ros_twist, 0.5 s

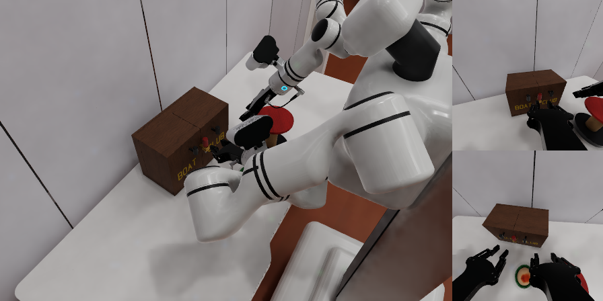R 329 -53 192, 53 6 -85, 12 -99 0, 40. L 336 82 173, 82 -30 -49, -35 -94 0, 28. Camera 6 583 849, 34 -56 -76, -85 -53 0

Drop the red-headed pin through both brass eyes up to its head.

finished: true
